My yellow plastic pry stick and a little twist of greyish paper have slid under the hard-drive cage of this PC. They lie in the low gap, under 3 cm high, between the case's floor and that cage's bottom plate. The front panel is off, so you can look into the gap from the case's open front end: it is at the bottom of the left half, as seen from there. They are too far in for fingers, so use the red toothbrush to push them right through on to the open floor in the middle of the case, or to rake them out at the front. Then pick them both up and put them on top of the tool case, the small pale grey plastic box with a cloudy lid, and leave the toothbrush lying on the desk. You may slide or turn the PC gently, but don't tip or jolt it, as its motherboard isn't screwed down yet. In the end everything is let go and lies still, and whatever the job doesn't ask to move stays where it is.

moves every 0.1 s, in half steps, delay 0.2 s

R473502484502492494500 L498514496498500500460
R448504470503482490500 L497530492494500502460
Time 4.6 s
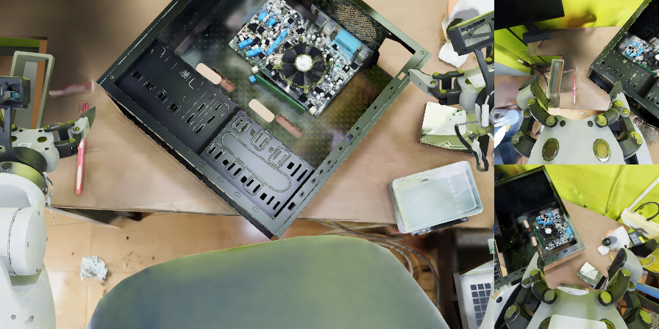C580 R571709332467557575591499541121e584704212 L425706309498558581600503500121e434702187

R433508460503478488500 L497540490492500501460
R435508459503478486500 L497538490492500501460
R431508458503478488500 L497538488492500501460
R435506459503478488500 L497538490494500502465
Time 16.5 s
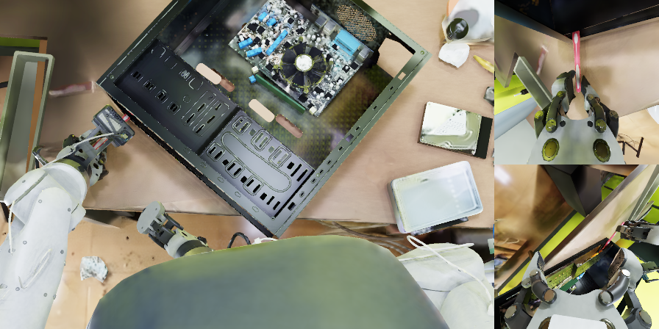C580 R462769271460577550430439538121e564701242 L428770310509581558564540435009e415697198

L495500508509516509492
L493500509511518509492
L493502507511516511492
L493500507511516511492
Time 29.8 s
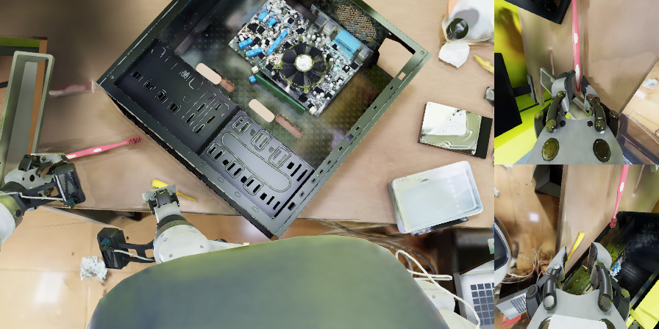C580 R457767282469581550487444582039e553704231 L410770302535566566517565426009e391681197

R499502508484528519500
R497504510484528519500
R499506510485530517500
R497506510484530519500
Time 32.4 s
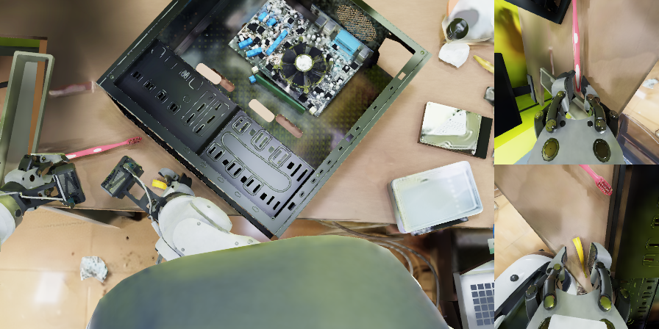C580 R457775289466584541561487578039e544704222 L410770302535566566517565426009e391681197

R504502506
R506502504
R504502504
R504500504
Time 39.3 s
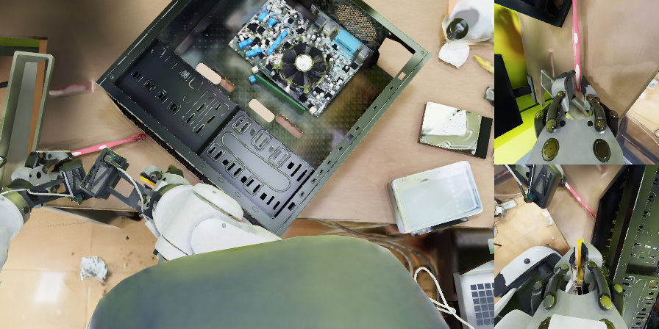C580 R457736285458584535551490585009e549705224 L414771304533567567517565426009e392682197

R508434497500492502500 L541500515
R508422501502492504500 L553498518500500502492
R530440502502490504500 L549498518
R554460500500486502500 L553498516500500500492
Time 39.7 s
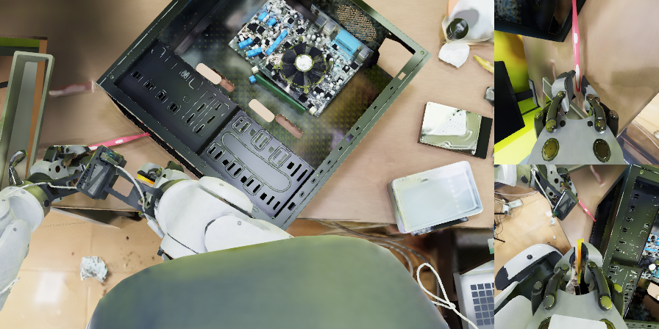C580 R459725284455583533547491588009e550704228 L421771306531568567516565426009e395684198

R561482509502490496500e608472609 L543500514
R574494524509490493500 L537500511
R572500508502488498500 L533500509498500498492
R580504504500488498500 L535498509
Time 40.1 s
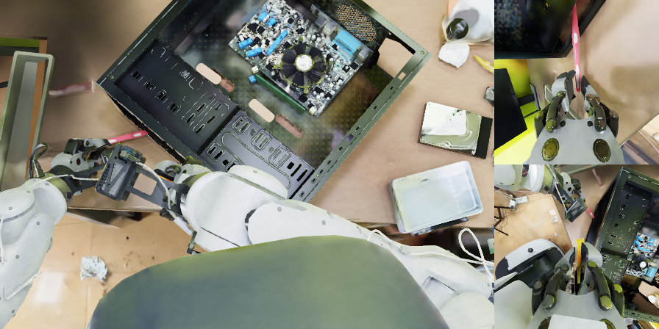C580 R467718283451583528539492592009e564701241 L429771309530568567516565426009e398687200

R558504505500494498500e574476524 L525498508
R556504504500494498500e580466529 L524498506
R570502508502488496500 L524500504
R582504509502488496500 L530500504500500500492
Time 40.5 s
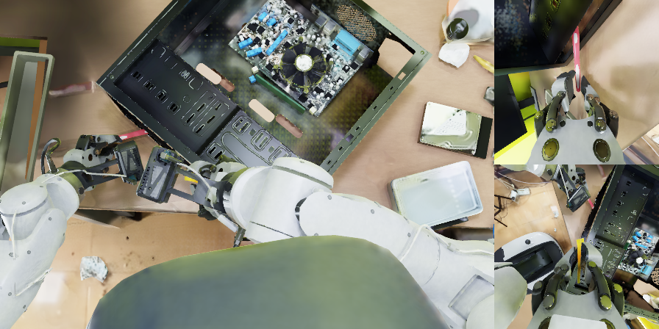C580 R479718282449583523532493594009e578698242 L434771311531568566517565426009e400689202

R558504507502494498500 L524498504
R558506503500494496500e573456510 L520498500
R566504499498488498500e586442509 L518500499
R586504509502488494500 L522502498
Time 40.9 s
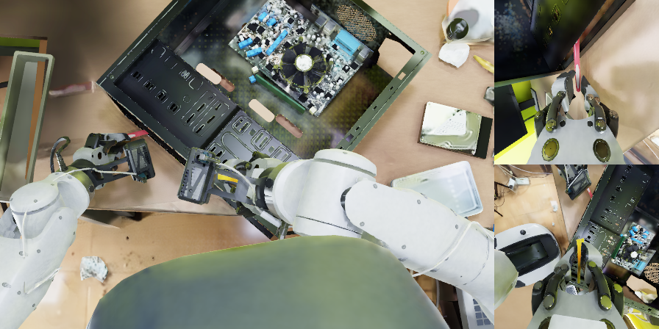C580 R491719282448583520525493597009e593693242 L438771312530568567517565426009e402690202

R559502509502494496500 L518502497
R558504505500494498500 L514500495
R566504499498488498500e568444483 L513502493
R582508503500490496500e574432478 L515502491
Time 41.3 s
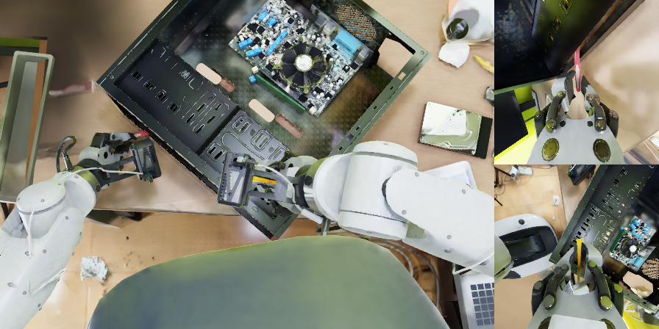C580 R503719282448584515517493598009e607684242 L441770312530568567517565426009e403690202

R560504507502494496500 L513502493
R560504503500494496500 L510500495500504500492
R566502499498488498500 L510500495500506500492
R582506503498488496500 L510500497500506500492
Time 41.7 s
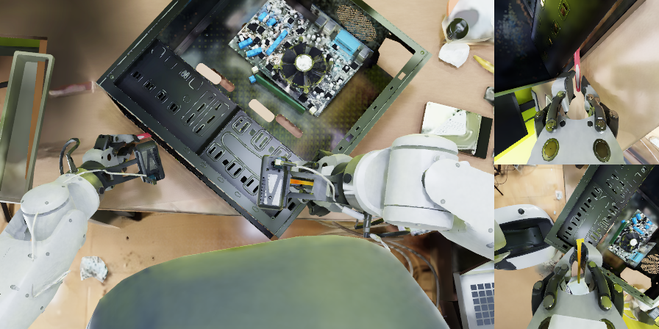C580 R515720282447584511510493599009e618673238 L442771311531568567517565426009e403690202

R560506507500494496500 L506500500
R562508505500494496500 L504500500500506500492
R568504499500490498500 L504502502500510500492
R586508505498490494500 L502502504500512500492
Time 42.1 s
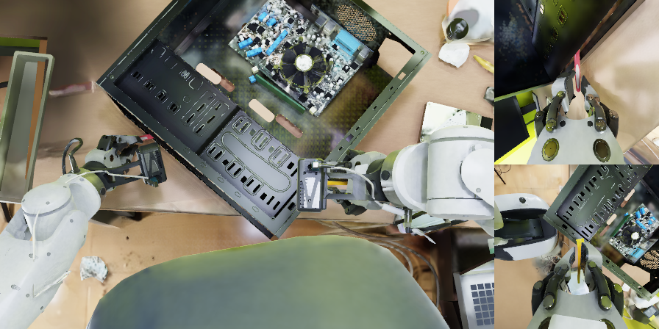C580 R527720281447585506501493600009e626663233 L444770310533568566514565425009e403690202

R562506505498494496500 L500500502500508500492
R560510507500496496500 L498500504498508502492
R566514501500490498500 L500502506498510502492
R582518503498490496500 L497500510500510500492
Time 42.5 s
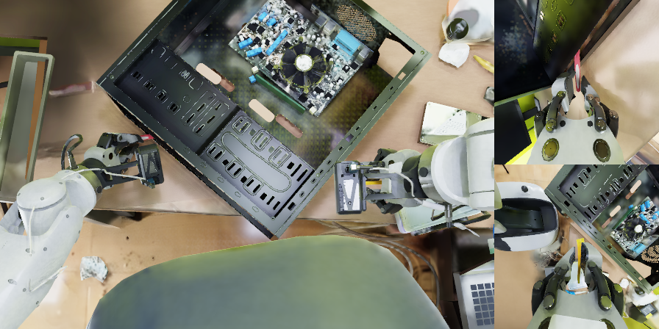C580 R539721281447585502494494600009e631652229 L444771311538568563509565425009e402689205

R578530504498492496500 L493502509498512500492
R572542508498492496500 L489502511498514502492
R562546505496494496500 L487498513498512502492
R554552506498496498500 L485500513496514502492
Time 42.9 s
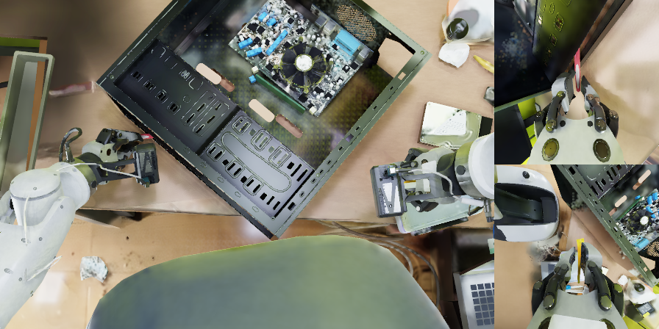C580 R552725282448585498486494599009e633643226 L444771313543568559503564423009e401688208

R548558508498496500500 L483500513496516500492
R544562506496496500500 L479500516496516502492
R522538504 L485502509498510502492
R520538504498498500500 L487500509498510502492
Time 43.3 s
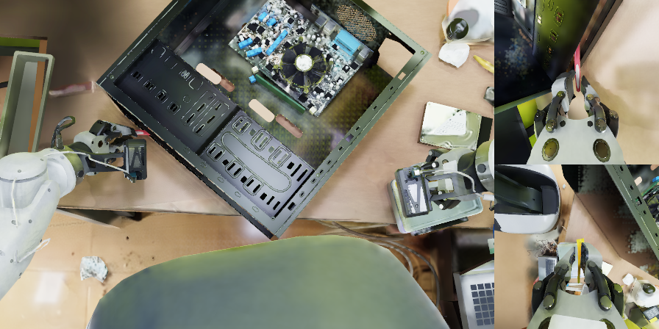C580 R563736283450586495481495598009e633645226 L441771315549570552495562422009e400686215

R530550506 L487502507496516500492
R526542504498498500500 L487498511498512500492
R522538504 L495498508
R523542508500498502500 L506500500
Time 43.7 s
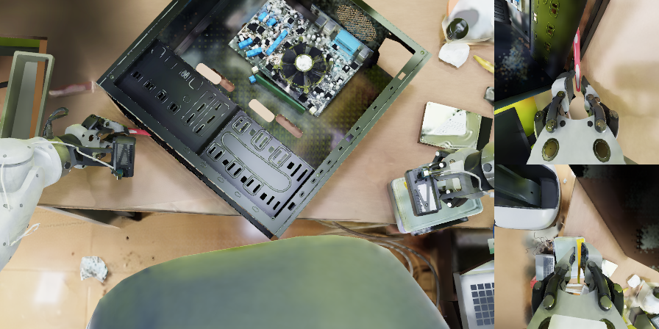C580 R569744284450587494479495598009e632650227 L438771316553571546487561422009e400683220

R526546506500498500500 L517502489502492500492
R520540506 L528502480502486500492
R513530507498498502500 L541502469502484498492
R511526507e493510515 L541500469504480498492
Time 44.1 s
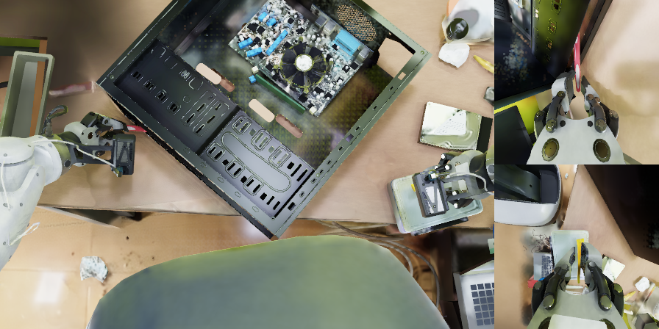C580 R574753285451587492477495597009e630655227 L439771316551571549489562422009e400684219

R509522509e495502518 L541500469504482498492
R511518509 L536500471502486498492
R507516511 L523500484502492498492
R500516506 L515500493
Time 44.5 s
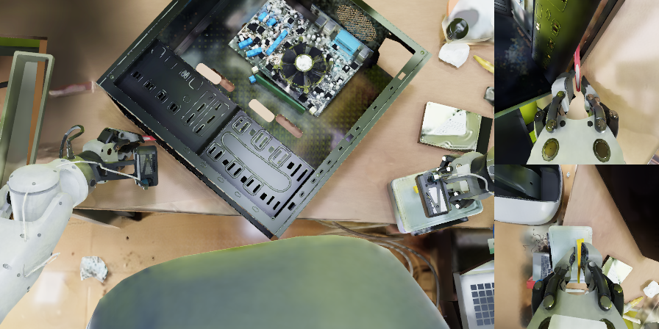C580 R576758285450586491476497597009e629658229 L445771311544570557499564423009e400687209

R496514504 L498500504498508498492
R496512504 L491498511494516498492
R498510504 L480500518494522502492
R498510504e497496512 L478498520494526504492
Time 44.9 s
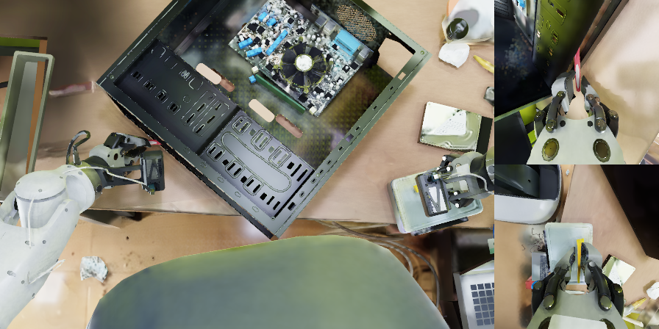C580 R577761286450586491476496597009e628659230 L448771310547569555499563422009e401687209

R498510504e497496514 L476500518492528503492
R502508506 L478498518492528503492
R503506508 L481500513492526503492
R500508506 L479500506494522502492
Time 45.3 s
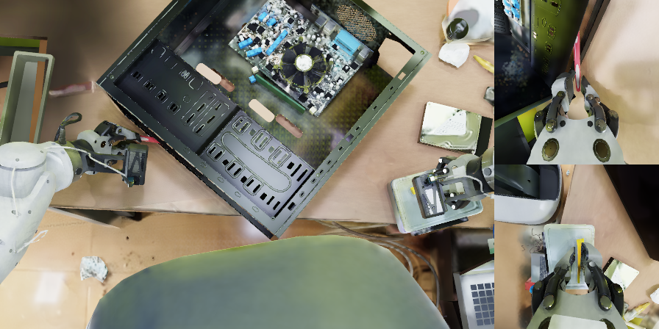C580 R577764285450586491476497597009e628660232 L444771313555572542483559421009e400684219

R498504504 L478500496496514502492
R498500504 L477500486498508504492
R498498504 L474500476
R498498504e501490510 L470502472
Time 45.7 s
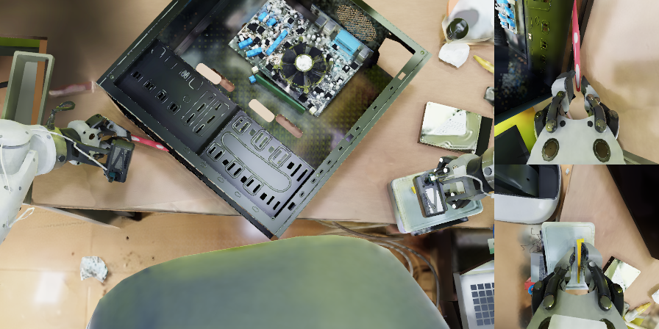C580 R577765286450586491476496597009e627660232 L440771313559574531472555422009e401680227

R498498504e501488512 L469502467498498500492
R504498504 L470498472
R502498504 L479498482
L483500485
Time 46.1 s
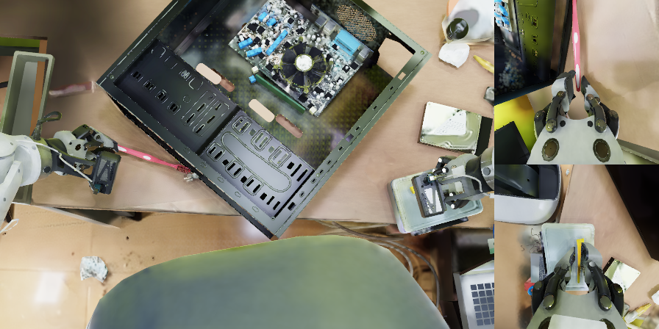C580 R576765286450586491476496597009e627659233 L433771307559575530470555422009e397679223

L487498485500498498492
L485500485
L489500489
L491498491500498498492
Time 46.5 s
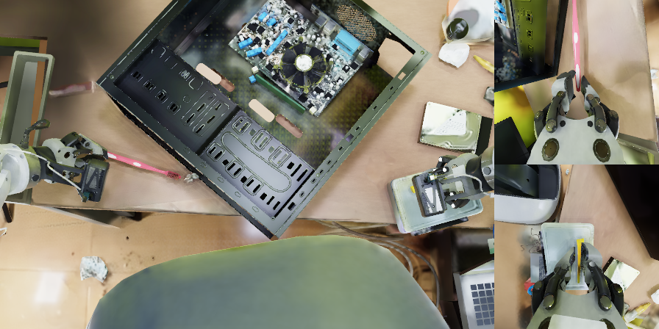C580 R577765286450586491476496597009e627659233 L429770304559575531471555421009e394678220

L493498491
Re501490508 L493498491
Re501488510 L493496493502498500492
L492494495
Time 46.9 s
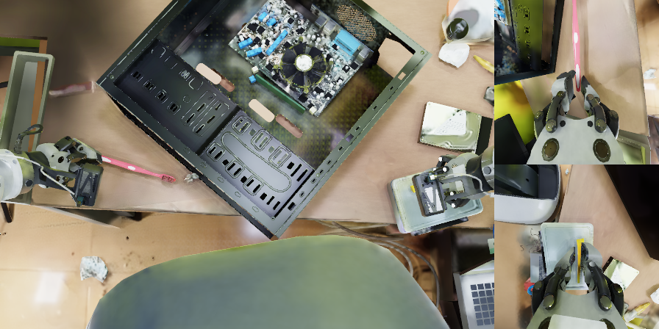C580 R576765286450586491476496597009e627659234 L427770303559575531472555421009e393677218

L496498496
hold
R500502496
hold
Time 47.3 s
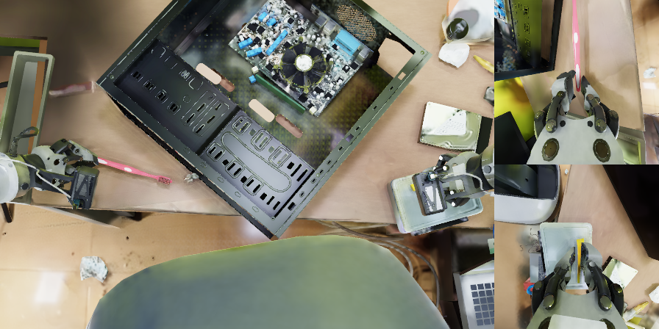C580 R577764286450586491476496597009e627658235 L426770302558575532473555421009e392677217

hold
hold
hold
R500500500500498500520 L502498478492486501492
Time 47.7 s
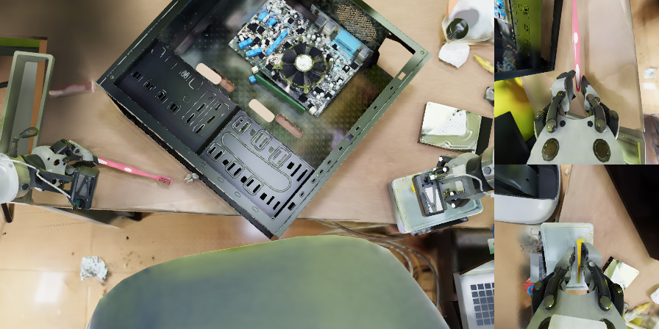C580 R577765286450586491476496597009e627657235 L426770302558575532473555421009e391677216

R500500500500498500520 L502498456486472503492
R500500500500500500515 L505500440482468503492
L507502438482468501492
R498472498 L511500439484468499492
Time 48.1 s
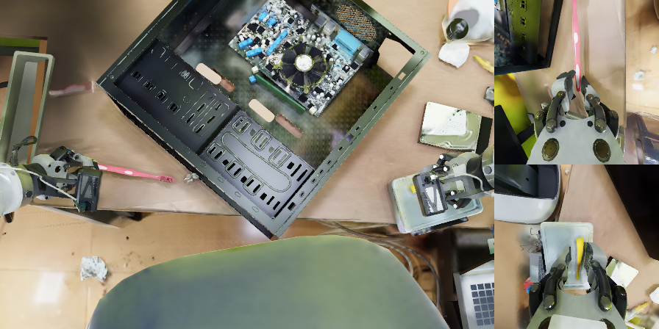C580 R577764286450586491476496597025e628657235 L426770297552578535484549415009e389676209

R496442498 L511500437482468499492
R484428501502502500500 L515500443484470499492
R474430500502504500500 L516498449486472499492
R472444494502504500500 L513500459488480497492
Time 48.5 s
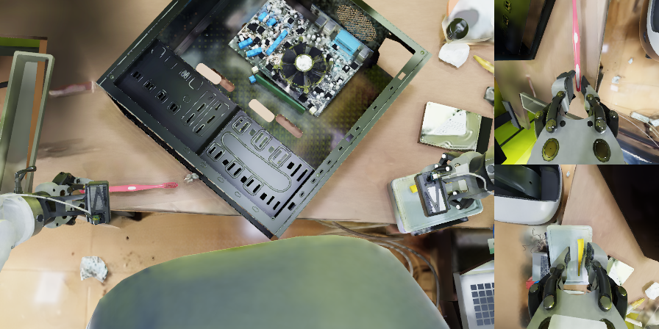C580 R576758285450586491476497597027e629654233 L427770286544582537505539408009e387675197

R472446496 L513500461490482497492
R468440493502504500500 L513500459488476497492
R468444497 L517502461490478497492
R470444496502504500500 L519502463490478497492
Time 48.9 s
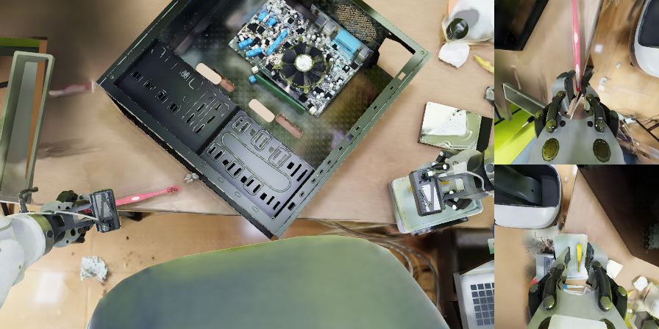C580 R570746284450586493480496598027e631647230 L430769277538584537522531407009e387675189

R466438495502506500500 L523500460488476495492
R470444496 L521498464490480495492
R466446497502504500500 L523500464490478495492
R458444497502508500500 L529500460491474493492
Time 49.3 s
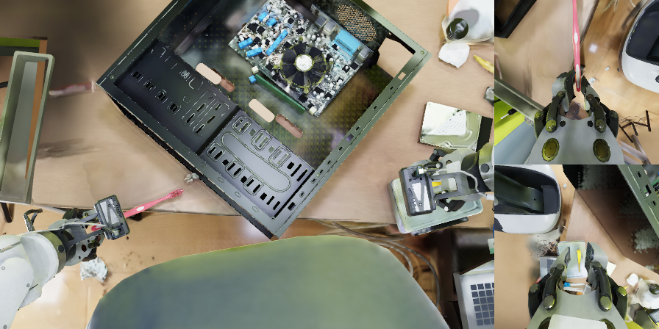C580 R563735283449586495483496599027e633643227 L433769270534586537538523410009e388676182

R464454497504506500500 L529500466493480493492
R458462497502508500500 L531502464491478493492
R446462498502512502500 L535502461489470493492
R458470499504506502500 L531502468493480493492
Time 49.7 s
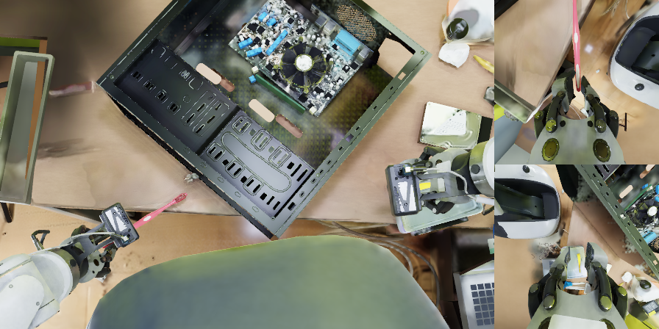C580 R556726282450586498489496599027e633640226 L438769263531587537554516417009e391676176

R452482498502506502500 L534502473495480494492
R436486501502514502500 L538502471493472493492
R444488497502508504500 L536500471493482493492
R444492496502508502500 L534500477493480491492
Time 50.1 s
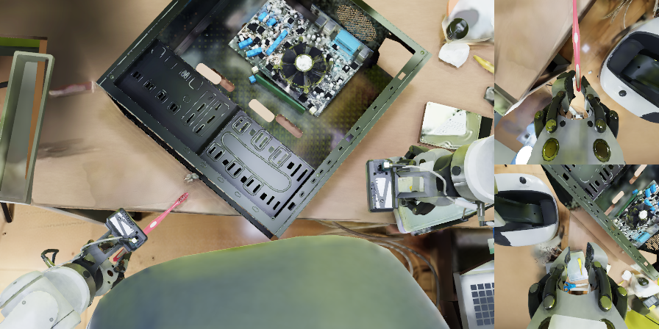C580 R547722282449586504498495600027e633641227 L443770258527588538568510428009e395678171

R436494501502516500500 L538502477493472491492
R440492493502508504500 L538502477495480492492
R440494495502508504500 L538504481495480492492
R434496501500516502500 L542504481493472489492
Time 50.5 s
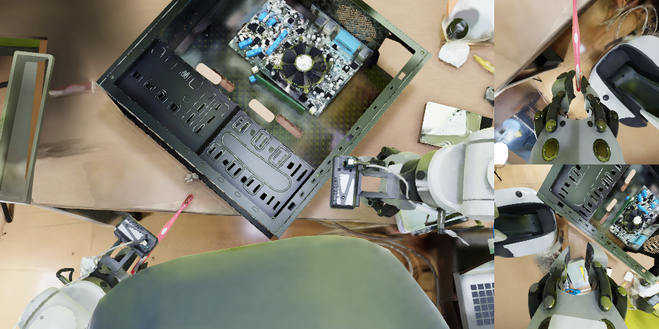C580 R536720282449586509507494600027e631647232 L450770253526589538580503440009e401681166

R441494491500510504500 L537502483495482492492e523510488
R440494493502508504500 L539504487493482489492e527512490
R436498497502514502500 L545508494493474487492
R430494492500512504500 L554512496493468483492
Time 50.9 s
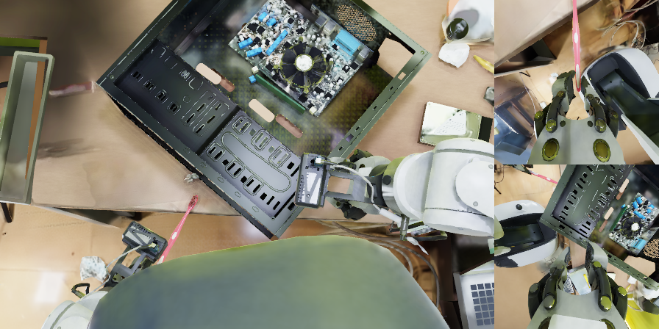C580 R526720282450585515517493598027e627654237 L457771250525589539588496453009e407683162

R437494491500508504500 L556516497493470483492
R448496496500508504500 L548512502495472488492
R452494496500508504500 L540510505498474494492
R462496497502506502500 L527508510500478498492
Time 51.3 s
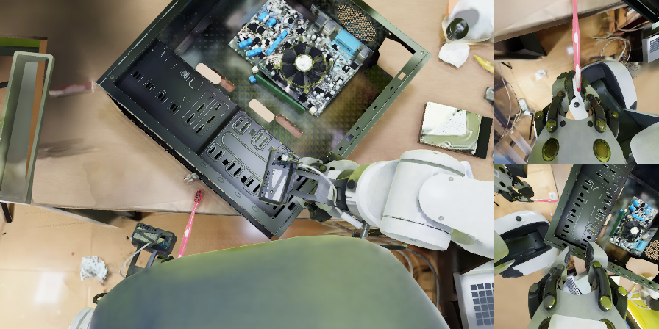C580 R515720282451585520527493596027e621662244 L466773250525588541595485474009e416687160

R466496497502504502500 L517506513500480498492
R472498498500504500500 L507502519500482500492
R476498500500504500500 L503502518500484500492
R480498500502504502500 L500500522500484500492
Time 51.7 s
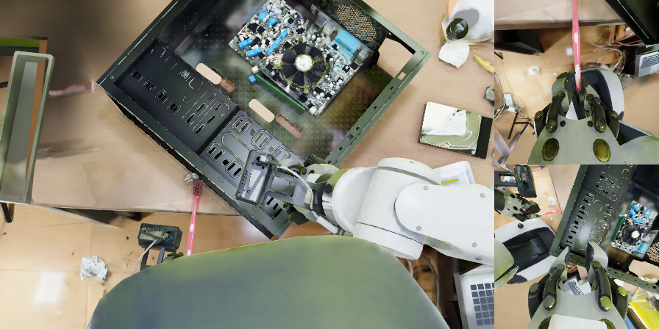C580 R509719282451584523532493595027e616667248 L471774252520587544598483490009e425690159

R482498501 L498500524500484500492
R484498499500502500500 L496500526500484500492
R486498499500504500500 L494500526500486500492
R486498501 L494500526502486500492
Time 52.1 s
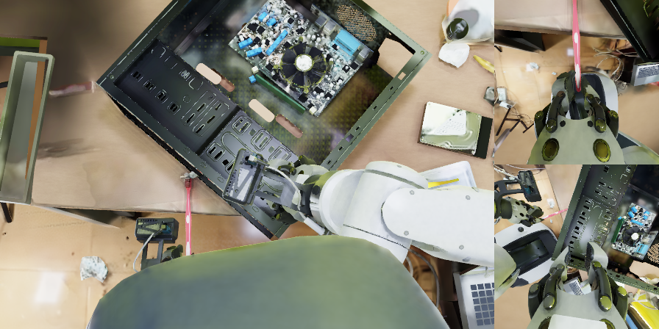C580 R505719282452584525534492594027e613670250 L470774256515588546598483502009e430692160

R486498499500502502500 L492500527502486502492
R486498501 L490500523500484502492
R486498501500504500500 L488500521500484500492
R490500501 L487500513500482500492
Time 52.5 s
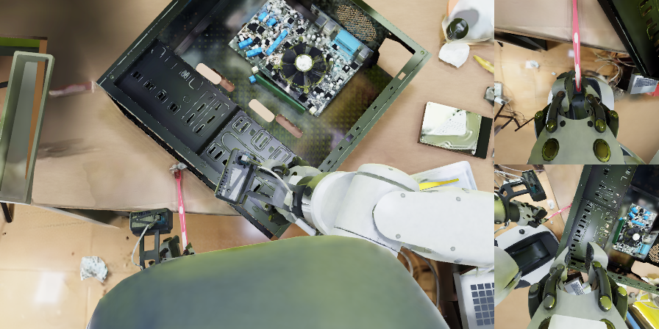C580 R503719282452584525536493593027e611671251 L469774261509588547598483513009e434694161

R494498500 L485500507500480500492
L490500501500480500492
L490502495500480500492
L494502496500486500492
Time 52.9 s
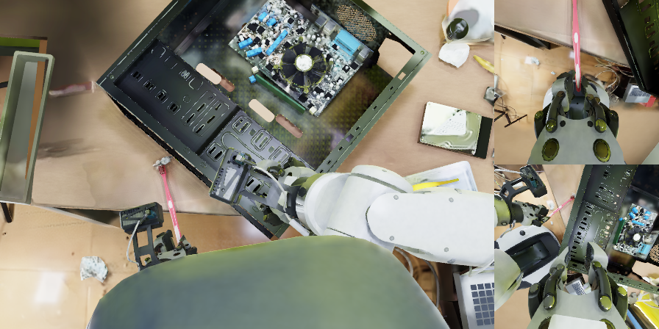C580 R502719282452584526538493592027e609672252 L466774263503588548595483526009e438694162

L494502498500490500492
L498492506500498502492
L501482510500504504492
L490476519502510506492
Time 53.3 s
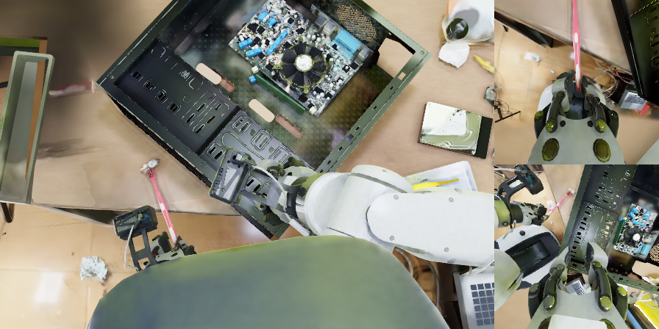C580 R502719282452584526538493592027e609672252 L465774263498588548592483535009e441694161

L478480522501512508492
L457486531499512512492
L443488540499514514492
L449490538501510512492
